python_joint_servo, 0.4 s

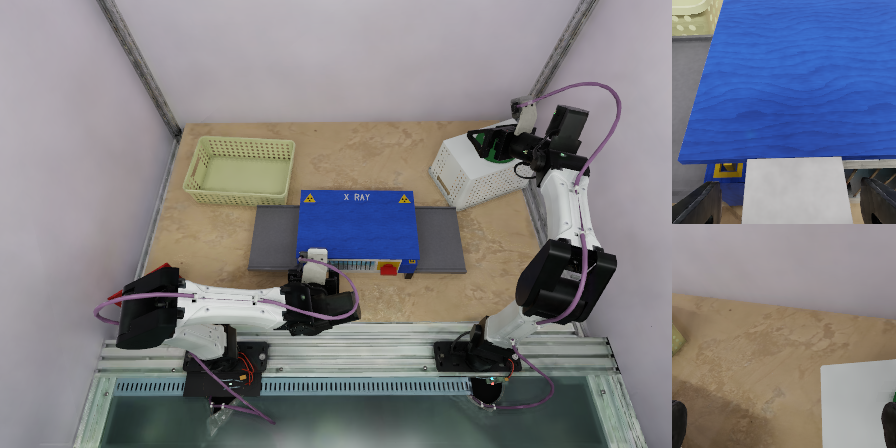R joints -18 92 82 -23 -45 -7, 459 -323 292, 78 50 -39, 41 -87 -28, 88. L joints -81 78 43 -38 -58 -69, 185 85 126, 86 0 -51, -2 -100 -2, 62. Camera -166 25 949, 50 1 -87, 0 -100 -1
right.servo_j([-0.314, 1.597, 1.432, -0.403, -0.788, -0.118])
right.gripper.move(0.088)
left.servo_j([-1.410, 1.365, 0.757, -0.668, -1.017, -1.203])
left.gripper.move(0.062)

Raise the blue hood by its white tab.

left.servo_j([-1.412, 1.357, 0.746, -0.640, -1.023, -1.203])
